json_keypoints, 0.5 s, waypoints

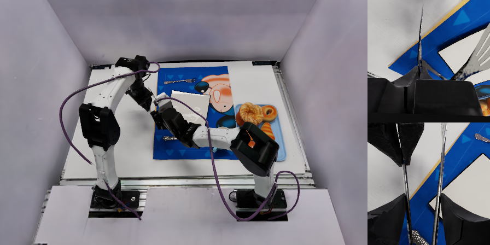R 346 120 130, 75 55 -36, 59 -80 1, 48. L 383 186 136, 4 7 -100, 70 -71 -2, 4. Camera -110 -1 898, 48 2 -88, 0 -100 -2
{"right": {"points": [255.7, 54.1, 172.7, 325.7, 147.9, 129.4, 366.2, 93.0, 129.8]}, "left": {"points": [378.1, 178.0, 255.3, 391.3, 177.4, 135.4, 374.2, 194.7, 135.9]}}

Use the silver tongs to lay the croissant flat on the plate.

{"right": {"points": [254.1, 54.5, 171.8, 325.3, 146.9, 128.0, 364.4, 93.0, 128.6]}, "left": {"points": [378.4, 178.0, 256.3, 403.9, 165.7, 135.9, 362.0, 208.1, 137.5]}}
